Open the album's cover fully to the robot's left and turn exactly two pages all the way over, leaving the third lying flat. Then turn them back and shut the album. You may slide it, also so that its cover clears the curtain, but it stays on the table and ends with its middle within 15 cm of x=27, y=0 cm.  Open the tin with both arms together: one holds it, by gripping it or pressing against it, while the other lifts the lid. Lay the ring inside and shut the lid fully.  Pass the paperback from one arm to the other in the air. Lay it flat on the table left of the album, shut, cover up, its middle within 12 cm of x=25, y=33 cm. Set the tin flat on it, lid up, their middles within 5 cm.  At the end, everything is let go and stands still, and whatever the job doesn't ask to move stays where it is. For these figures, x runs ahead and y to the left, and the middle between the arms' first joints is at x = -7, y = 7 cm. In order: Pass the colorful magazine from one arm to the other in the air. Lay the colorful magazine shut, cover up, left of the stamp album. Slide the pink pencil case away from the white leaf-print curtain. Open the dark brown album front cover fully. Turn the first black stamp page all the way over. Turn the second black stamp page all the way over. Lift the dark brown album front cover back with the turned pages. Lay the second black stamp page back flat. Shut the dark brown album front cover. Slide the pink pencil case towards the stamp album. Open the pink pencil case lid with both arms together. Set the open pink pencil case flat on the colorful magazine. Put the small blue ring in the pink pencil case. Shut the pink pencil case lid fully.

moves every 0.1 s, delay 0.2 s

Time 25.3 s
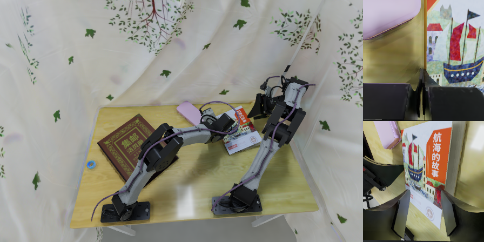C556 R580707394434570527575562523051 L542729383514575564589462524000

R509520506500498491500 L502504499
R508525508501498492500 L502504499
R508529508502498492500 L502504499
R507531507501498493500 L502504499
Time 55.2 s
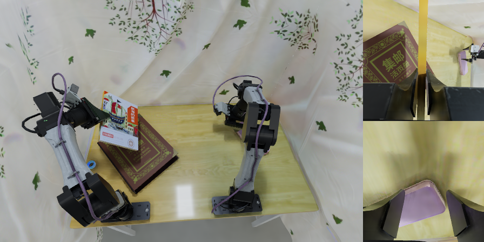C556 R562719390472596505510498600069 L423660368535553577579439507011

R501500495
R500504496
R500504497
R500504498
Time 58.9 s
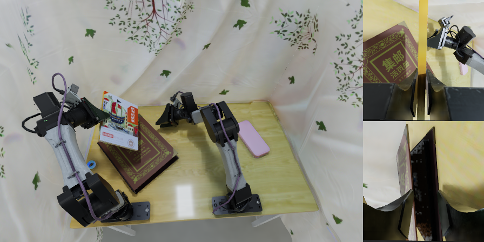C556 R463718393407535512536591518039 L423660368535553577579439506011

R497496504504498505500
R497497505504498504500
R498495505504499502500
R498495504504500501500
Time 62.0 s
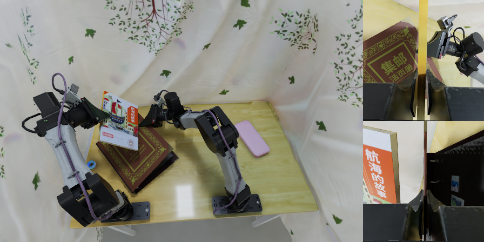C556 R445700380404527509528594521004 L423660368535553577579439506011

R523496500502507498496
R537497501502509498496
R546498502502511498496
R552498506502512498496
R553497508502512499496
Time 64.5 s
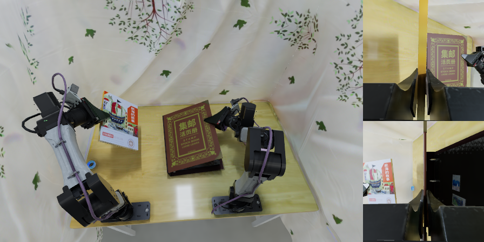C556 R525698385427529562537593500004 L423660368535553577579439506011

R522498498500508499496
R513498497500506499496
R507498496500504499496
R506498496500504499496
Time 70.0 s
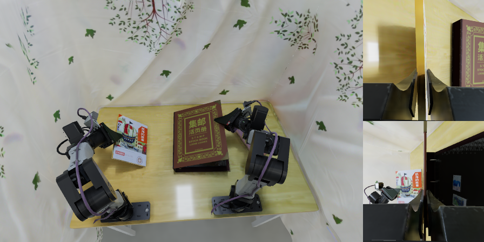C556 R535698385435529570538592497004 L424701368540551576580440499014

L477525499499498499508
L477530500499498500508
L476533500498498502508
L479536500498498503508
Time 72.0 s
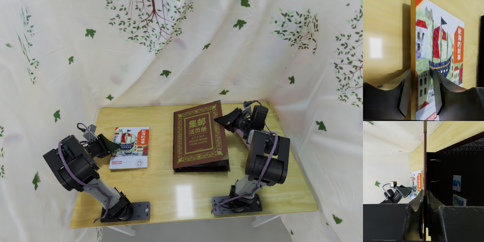C556 R535698385435529570538592497004 L413724367540554574579439502034

L499494504
L499494504
L498495504502500500514
L497496504502500501500
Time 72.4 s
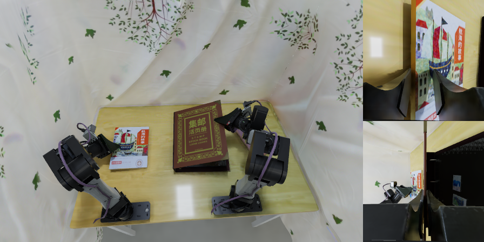C556 R535698385435529570538592497004 L413724367539554574579439503034

L497498503502500503505
L498502500501501505500
L498506497499501510505
L498508494498501514508
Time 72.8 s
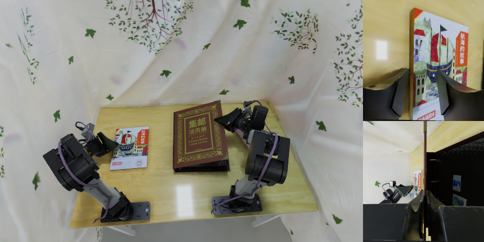C556 R535698385435529570538592497004 L410724369535555576582444503045

L500506493498502515508
L501506490497502516500
L502505489497502512500
L503504489498502508500
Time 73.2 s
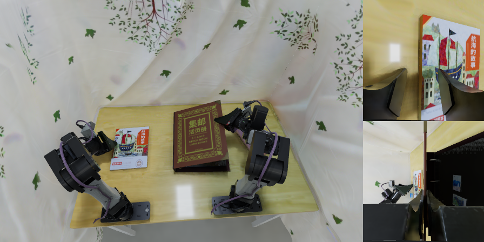C556 R535698385435529570538592497004 L406724370526558577590456503052

L506503491498503503500
L509503491498503500500
L511502491499503499500
L512502491499503498500
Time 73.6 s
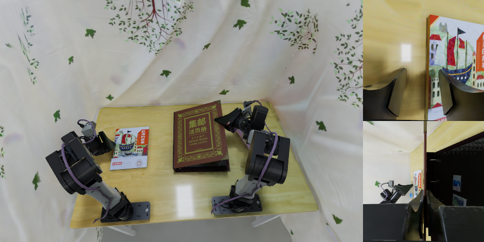C556 R535698385435529570538592497004 L404725370520561577594465504053

L512502491499503498500
L512502491499502498500
L512502492499502498500
L510502494499502497500
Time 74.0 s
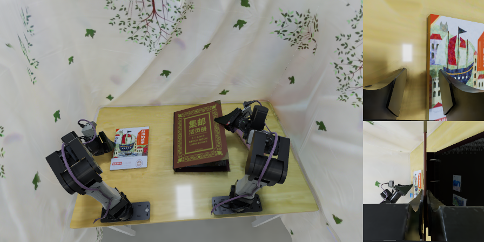C556 R535698385435529570538592497004 L404725369520561576594466503053

L507502496499502497500
L507501497499501497500
L506501497499501497500
L506501497498501497500
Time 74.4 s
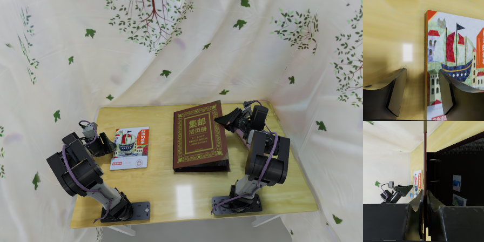C556 R535698385435529570538592497004 L405725368520561576594467502053

L505501498
L503501498
hold
hold
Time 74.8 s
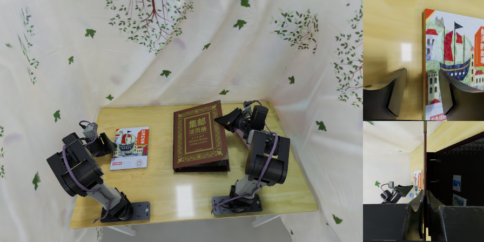C556 R535698385435529570538592497004 L406725368521561576594465502053

hold
hold
R500503499499501499514 L504501496497499498500
R501505498497501499500 L508501492495499495500
R499504496496502497514 L512485490494498495500
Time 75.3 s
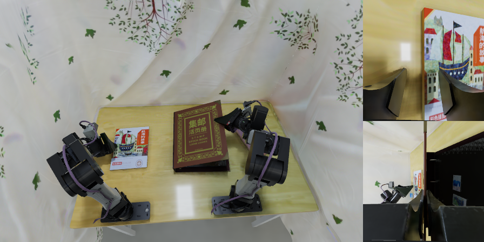C556 R535698385435530570538592496004 L406725368522561576594465501053

R493500493496500495500 L513470490493498495500
R485490492497499491500 L514445494495498495495
R479483491497498488500 L510428501498498497495
R470474493497497484500 L517421500498498492495
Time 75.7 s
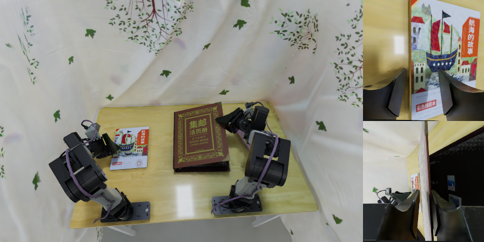C556 R538699385441535573541591490019 L412720364527565571591459502053

R465470493497497482500 L526422496496498486500
R461471493497497481500 L539429493494499478500
R461473493496498480500 L548432492494501472500
R459477493496499479500 L556437491494501469494
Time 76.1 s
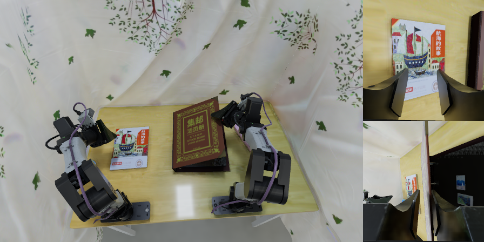C556 R530688385447543573555583491019 L417694365531562572589455501048

R458478493497499478500 L559438492495501468494
R457481492497500478500 L564440494496501468494
R457483492498500478500 L567440497497501468500
R455490493497500478500 L569447499498502469500
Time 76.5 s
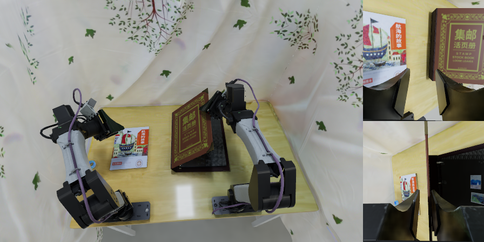C556 R516676386456553572571570493019 L434676362549556566574433502042

R454496495496501478500 L569453502499502470500
R452502496496501477500 L559469504500502475500
R450505496496501477500 L549481505500502479500
R450509496496501479500 L528488509501500486500
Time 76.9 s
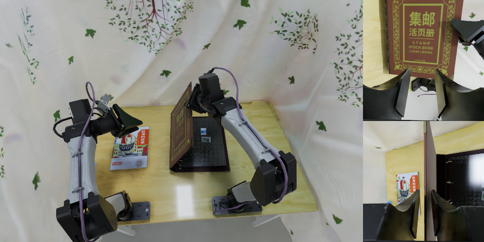C556 R500667385464559572584555497019 L458663358568544559552415503040

R450511495497500480500 L515489511504499492500
R457512495498500484500 L503488512506497496500
R461512495498499487500 L499490511508497498500
R477513495498500490500 L498491510508498500500
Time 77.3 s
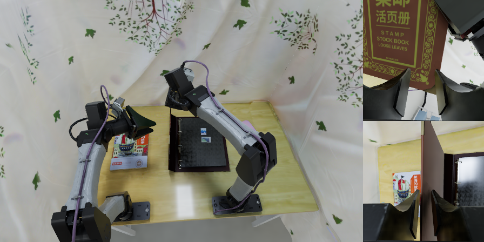C556 R482665385473565571592539499019 L470662356576538553540409508040

R489513496497501493500 L498492510508498500500
R497515495497501494500 L498492510508498500500
R497514495497500495500 L498492510508498501500
R495514495497499495500 L498493509507499501500
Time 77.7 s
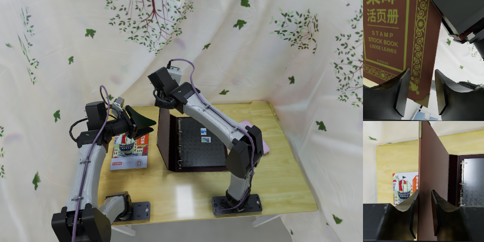C556 R475664385477566572594534500019 L470662356576537554539408508040

R495514495497499496500 L498494508506499501500
R494514495497499496500 L498495506505499501500
R495511496498499497500 L498497505503499501500
R497506498 L498499503
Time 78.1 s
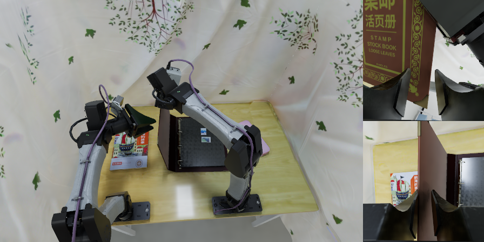C556 R475666385479567571595531499019 L470660357576534556538408504040

R499502499 L499500502
hold
hold
hold
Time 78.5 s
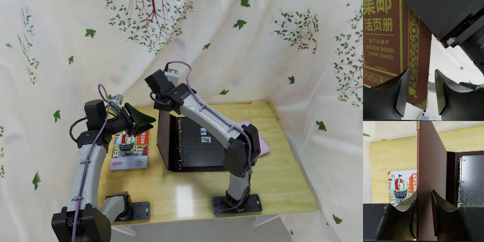C556 R474667384480568571595530499019 L470660358576533557538408502040

hold
R500503498499500500506
R501505498498499499506
R503502497498499499515
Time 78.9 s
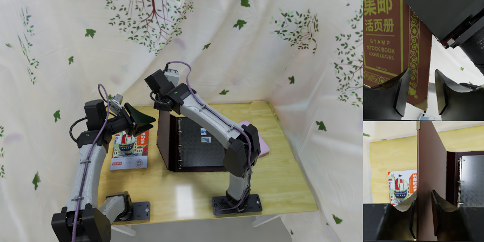C556 R474668384480568571596529499020 L469660358575533557539408503040

R505499495497499498512
R507487495498499498510
R509475496498499499500
R507462498499499501505 L501501499
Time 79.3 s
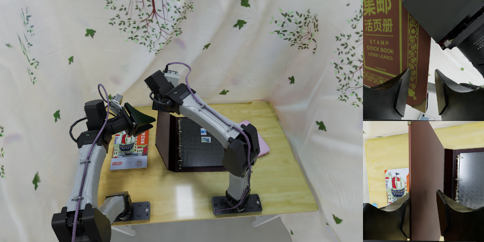C556 R475669383482570569596527498037 L469660359575533557539408503040

R506456499500498501500 L502502498
R508460500501497502500 L500505494499502502500
R513468500500496501500 L497507491499503503500
R530480500499495500495 L486512489499504508500
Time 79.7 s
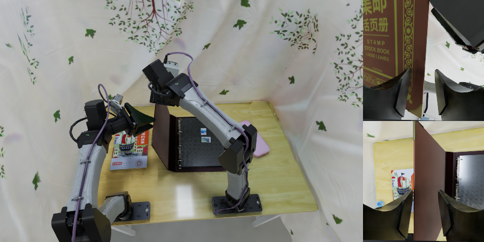C556 R475658383481569570596528498042 L469660359575533557539408503040

R541486501500493501495 L476514487499504511500
R559496498499493500491 L464516490500504514504
R570495492500491502494 L459519489501505515500
R571495492500490504492 L458524490501506516506
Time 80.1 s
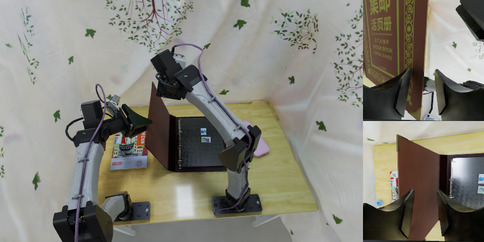C556 R484653385482571568596527497036 L464663358571540558547412503041

R567502493500489504495 L459527490501506516500
R559517494498488502492 L462530490501506515507
R554530493497487500494 L462532492501505515505
R550537493497487500491 L464536493501505515510
